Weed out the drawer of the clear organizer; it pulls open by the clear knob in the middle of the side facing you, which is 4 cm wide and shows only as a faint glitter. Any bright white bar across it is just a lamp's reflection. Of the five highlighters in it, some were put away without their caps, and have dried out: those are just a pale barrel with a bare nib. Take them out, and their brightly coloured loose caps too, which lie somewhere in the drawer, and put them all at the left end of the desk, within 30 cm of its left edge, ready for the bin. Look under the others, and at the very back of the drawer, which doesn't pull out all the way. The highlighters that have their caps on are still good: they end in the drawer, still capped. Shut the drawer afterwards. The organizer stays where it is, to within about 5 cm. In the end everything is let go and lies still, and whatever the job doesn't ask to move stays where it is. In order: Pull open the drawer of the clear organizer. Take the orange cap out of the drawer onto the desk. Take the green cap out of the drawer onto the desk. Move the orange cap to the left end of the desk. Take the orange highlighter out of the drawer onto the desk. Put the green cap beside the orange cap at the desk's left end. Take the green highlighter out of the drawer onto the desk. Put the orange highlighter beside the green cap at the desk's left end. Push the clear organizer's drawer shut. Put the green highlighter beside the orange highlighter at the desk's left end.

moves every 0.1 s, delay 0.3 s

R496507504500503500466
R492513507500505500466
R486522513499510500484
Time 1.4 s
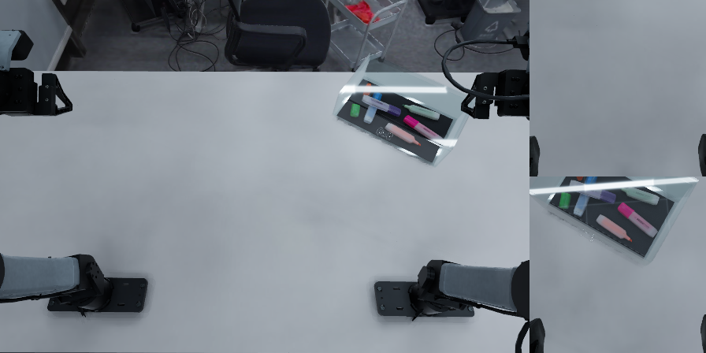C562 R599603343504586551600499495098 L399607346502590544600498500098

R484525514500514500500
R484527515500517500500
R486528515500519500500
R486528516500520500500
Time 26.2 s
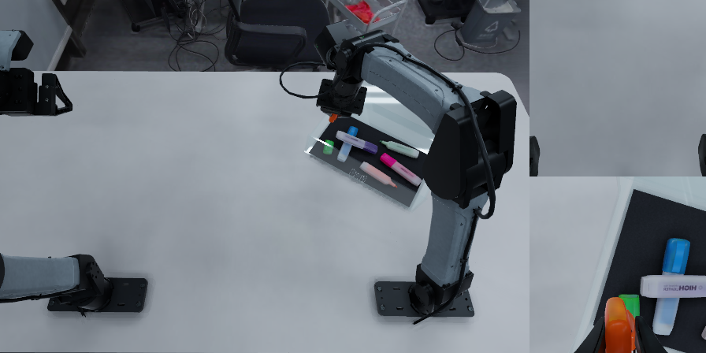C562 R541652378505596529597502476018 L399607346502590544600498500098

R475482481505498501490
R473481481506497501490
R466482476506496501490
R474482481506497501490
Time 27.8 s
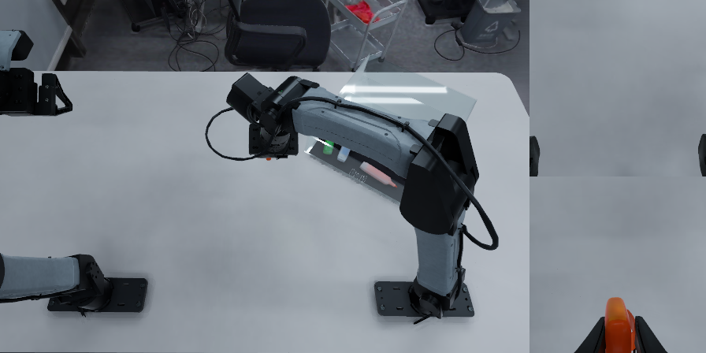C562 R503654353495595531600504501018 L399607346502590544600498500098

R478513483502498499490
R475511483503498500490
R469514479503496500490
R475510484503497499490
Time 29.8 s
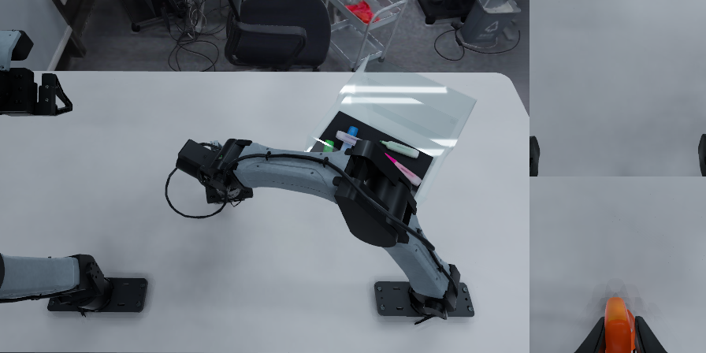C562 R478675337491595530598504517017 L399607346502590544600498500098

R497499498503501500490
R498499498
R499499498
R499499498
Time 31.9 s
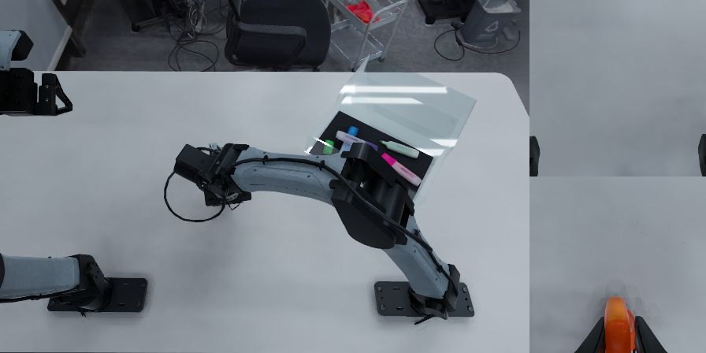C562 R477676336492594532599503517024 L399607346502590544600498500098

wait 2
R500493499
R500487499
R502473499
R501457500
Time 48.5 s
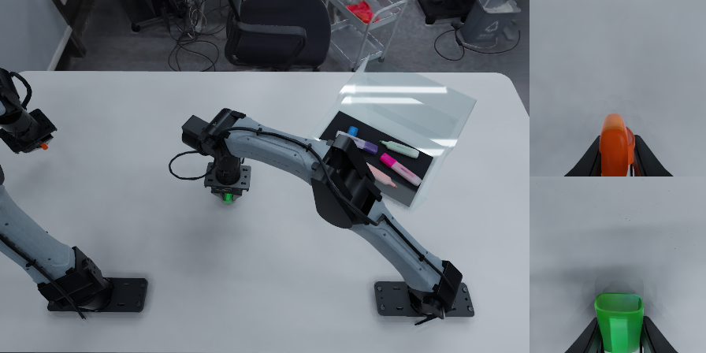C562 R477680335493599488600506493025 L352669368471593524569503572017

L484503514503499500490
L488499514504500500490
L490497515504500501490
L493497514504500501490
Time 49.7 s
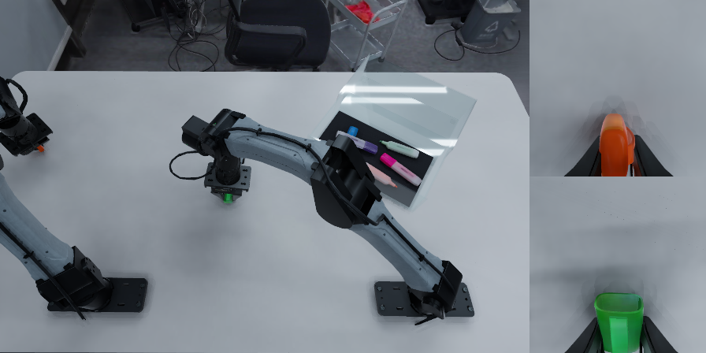C562 R477680335493599488599506492025 L343677373469592525566502575017

L500498506
L500498506
L500498506
L500498506
L500498506
L500498506
L499498505
L500498504
L499498503
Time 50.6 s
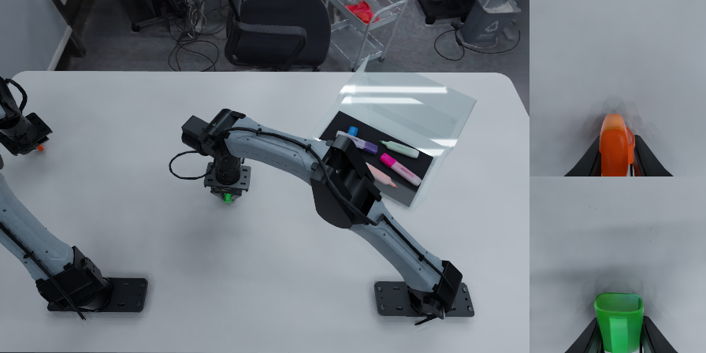C562 R477680335493599488599506492025 L343677373469592526567502575017

L500498503
L500498503
L499498503
L500498503
L500498503
L500498503
L499498503
L500498503
L499498503
L500498503
L500498503
L499498502
L499498502
L500498503
R500500500500500500530 L500498502500500500540
R500500500500500500530 L499498502500500500540
R500500500500500500519 L499497503500500500532
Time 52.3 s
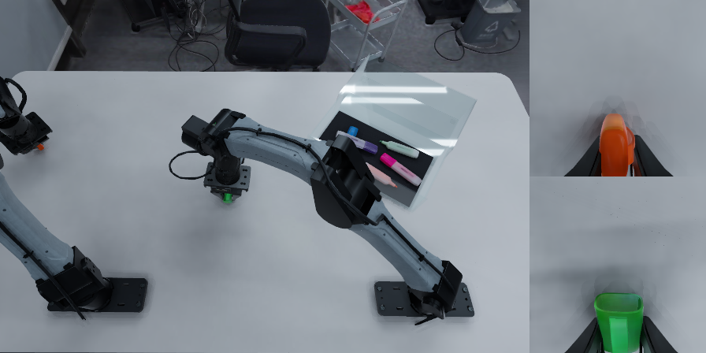C562 R477680335493599488599506492025 L343677374470592526567501574017

L499494503501500501510
L499494503501500501505
L499494502
L499494502
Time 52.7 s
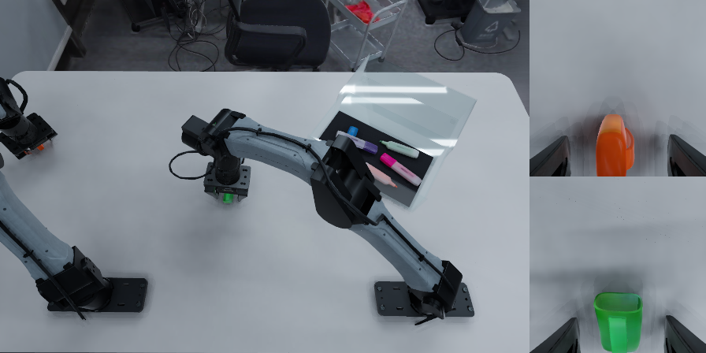C562 R477680335493599488599506492054 L343678374470592526567501574063

L499494502
R501494500 L500488501
R501488501 L501482501
R504473502 L508468498
R508462503 L514454497503502502500
R517463506500497500500 L523448496505504503500
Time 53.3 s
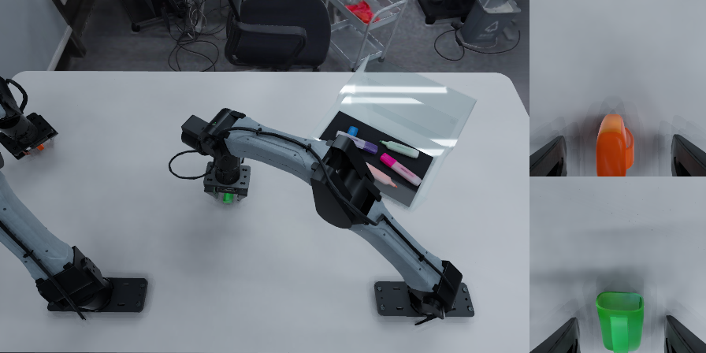C562 R477679335492599488599507492054 L343678374471592525567501574065

R524468508500494501500 L531448497506507504500
R531468509500492502500 L539460493504508502500
R539463510500489503500 L545479486501509500500
R543463510501487504500 L547489484500509500500
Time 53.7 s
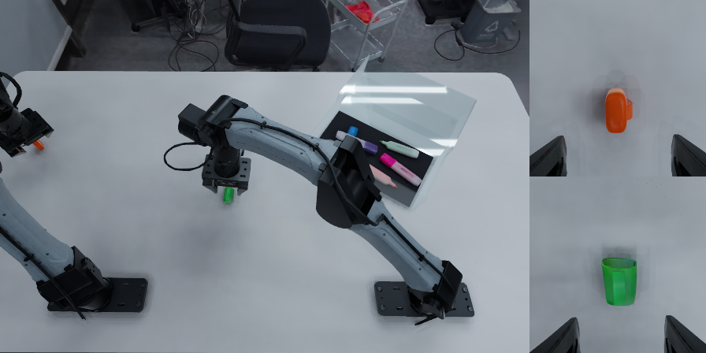C562 R479671335494599487600506494054 L348666372471592527569501573065

R545467508501484504500 L549493483500510500500
R534476505500487503500 L537493488501507500500
R532478505500486503500 L536492488501507501500
R536479504500485503500 L539494487501507501500
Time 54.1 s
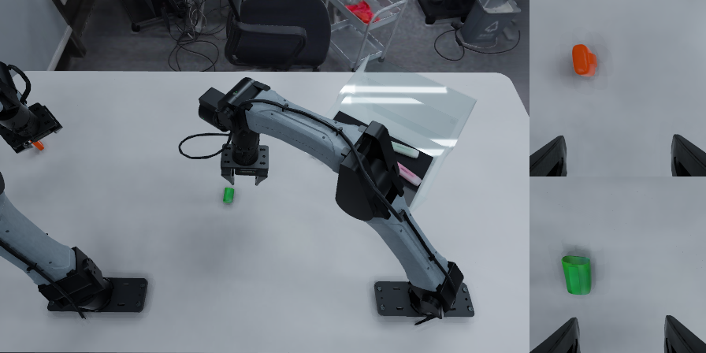C562 R490664338494599486600506501054 L359662368473592529574501567065

R543476505500484503500 L546495485501509501500
R535476505500487503500 L534494488502506501500
R535477504500486503486 L532494487502505501500
R539480502500485502486 L536496485502505501500
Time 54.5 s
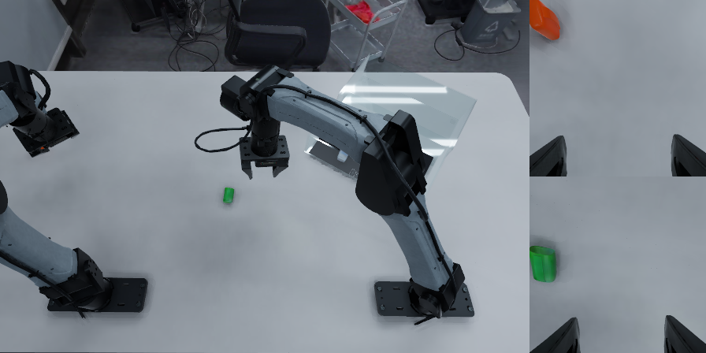C562 R502660342495599484599508515054 L374661365477592531581500558065

R545479501499484502492 L544496483501507501500
R537480502500487503500 L532496486501504502500
R537483503500486503500 L530496485501504502500
R541486502500485502500 L533499482500504502500
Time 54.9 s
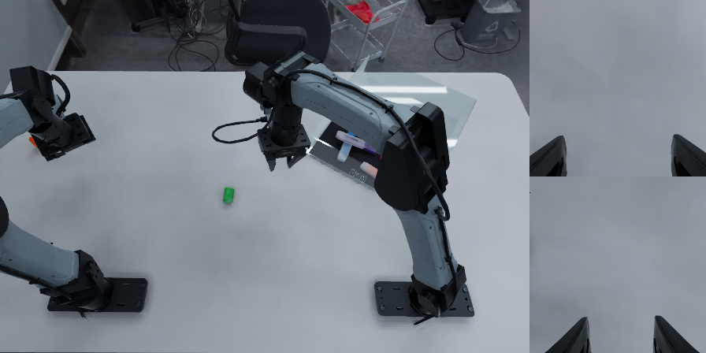C562 R511656344495598483596509525041 L384661362480592533586500552065

R547488501499483502500 L541499480500506501500
R539488501500486502500 L530498483501503501500
R539488501501485502500 L529498483501503501500
R542490501500484501500 L532499481500504502500
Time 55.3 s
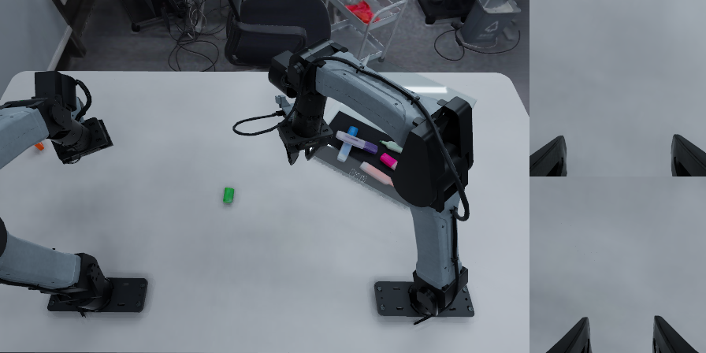C562 R522653347495598482593512535040 L395660359483592536590500544065

R547490501500483501500 L539500479500506502500
R540491502501486501500 L528500483501503501500
R541491501501485501500 L526500483501502501500
R543491500501484500500 L530500481500503502500
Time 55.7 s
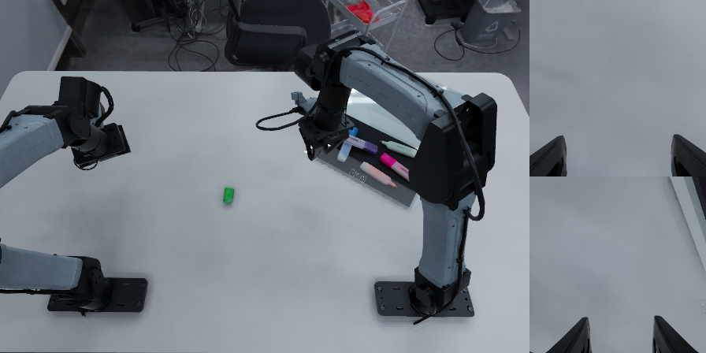C562 R535652350494598480587515547040 L409660355487592537594499534065

R548491501500483500500 L537500479500505502500
R541492500501486500500 L526500483501502502500
R540492500501485500500 L524500483502502501500
R542492499500484500500 L527500482501503502500
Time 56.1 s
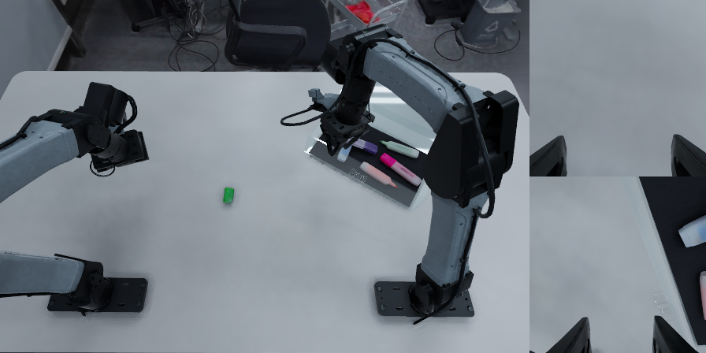C562 R544651353494598479582516556040 L419659352489592538596500528065

R547491500500482501500 L534500480501505502500
R540491499500486500500 L524499485
R533495498501487500500 L524499487502502501500
R528498497501487500500 L528499487502503501500
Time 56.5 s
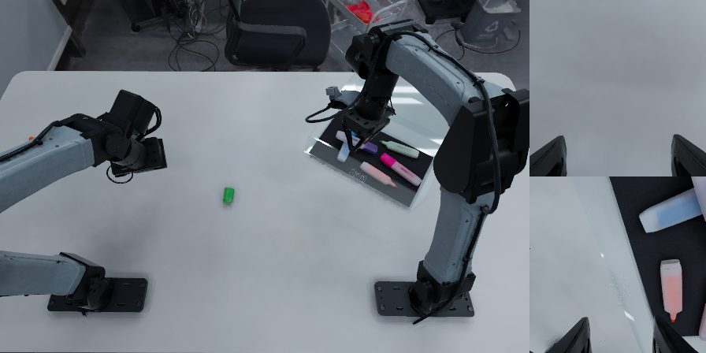C562 R556651355496598478574518565040 L431660348492592538598500520065

R528501497500487500500 L536499485501505501500
R524500496500491500500 L526498490
R517503495500493500500 L527495492503502501500
R510506493500495500500 L531494492503503501500
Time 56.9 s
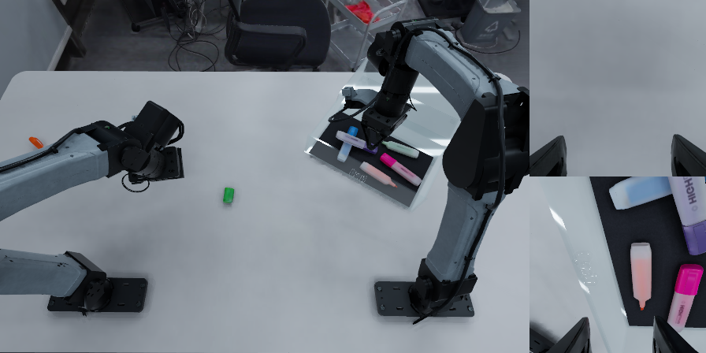C562 R566651357497597478567519572040 L442660343495592539599500512065

R508508492500496499500 L539495489503505501500
R508505492 L528496493503503501500
R508500493 L527496492503503501500
R507497494 L530496492503503501500
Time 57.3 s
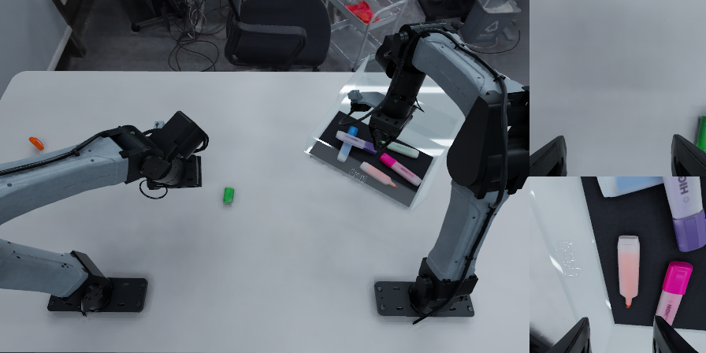C562 R570654357498597477562519576040 L453660339498592538600500505065

R507497494 L535496490503505500500
R507497494 L527496492503503500500
R507496493 L521499494503502500500
R507496494 L517502497503501501500
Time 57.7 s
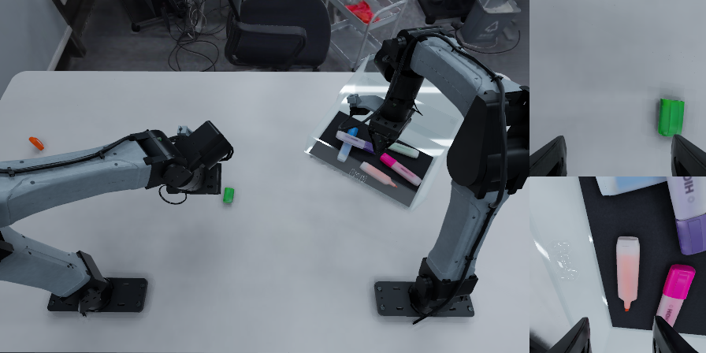C562 R570656357498597477561519576040 L464660336500592539600501498065

R507495494 L516504497503501501500
R507495494 L515502499503501500500
R507495494 L512499500503501499500
R507495494 L508500501504500499500
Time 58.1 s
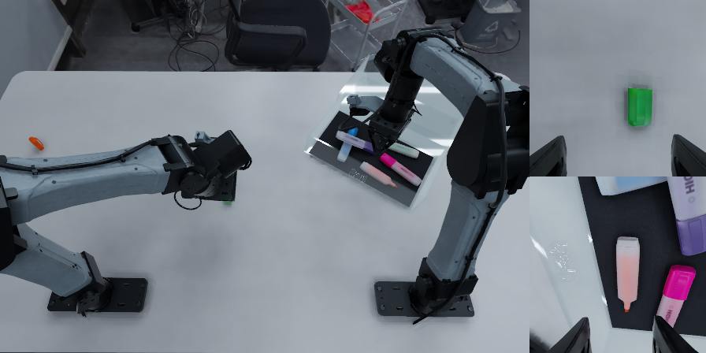C562 R570656357498597477561519577040 L472663333501593538600501493065

R507495494 L506502501503500499500
R505495496 L503505501
R503496497 L501507500
R501498498 L499508499
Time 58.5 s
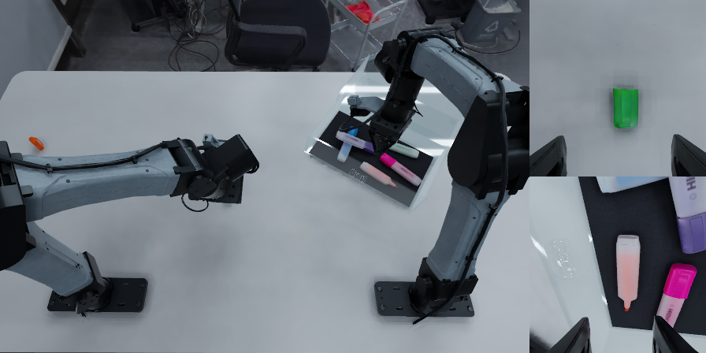C562 R571656356498597477561519576040 L475663334503592539600500491065

L497507498
L495506497
L495506496501499503500
L495506496501499503500
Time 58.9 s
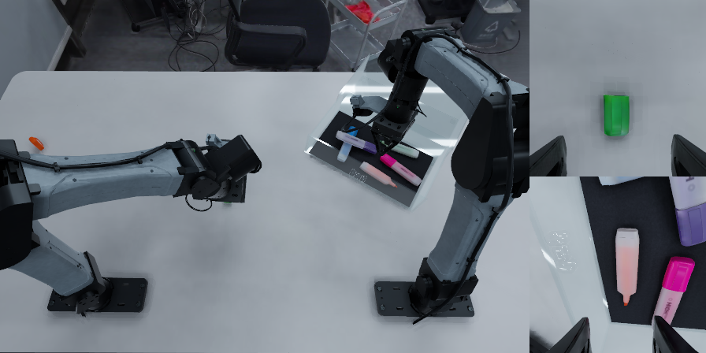C562 R571655355499597478561518577040 L476664335505592540600499491065

L495505497
L495504497
L495503497
L496503497
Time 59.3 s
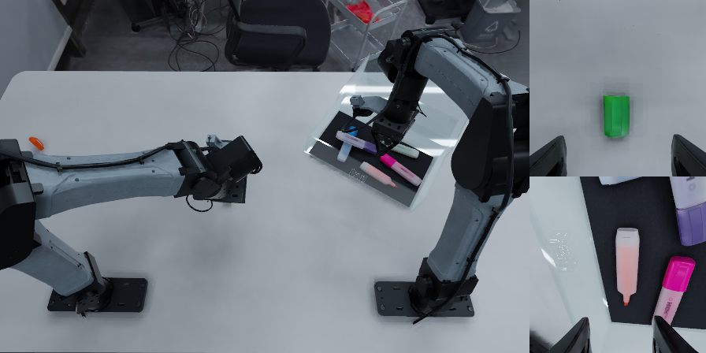C562 R571655355499597478561518577040 L476665335504592540600499492065

L496503497
L496503497
L496503497
L495504497
L496503497
L497502498
L498501499
L498501499
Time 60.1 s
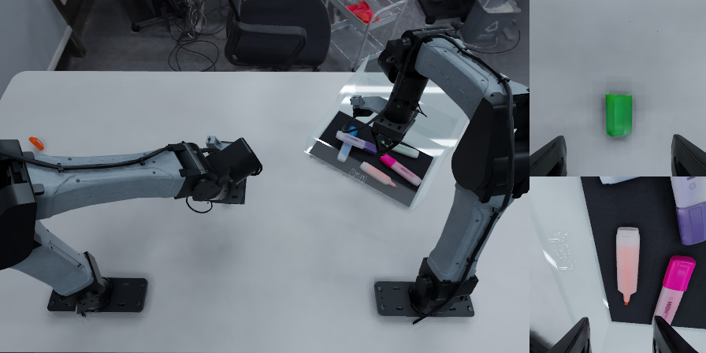C562 R571655355499597478561518577040 L476666334503592540600500492065

L498501499
L499501499
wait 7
R500507499 L500505500
R500513499 L501511501500501500500
R500526497 L502522503500502500500
R500533496500501500500 L502528504500503501500
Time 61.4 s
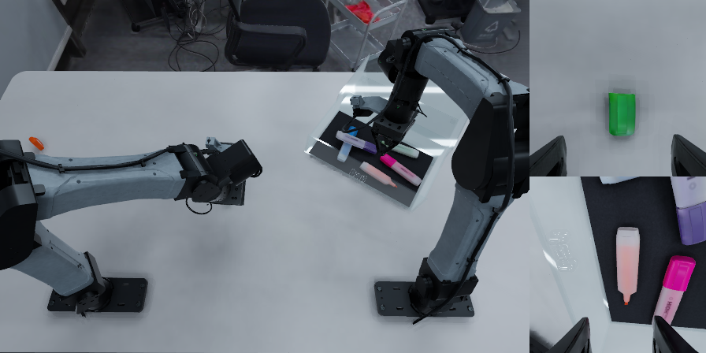C562 R571655355499597478561518577040 L475666334502591541600501492065

R500527495 L499523502499503502500
R499523495 L498519502499503502500
R499522498 L500514504
R499522497 L499514504
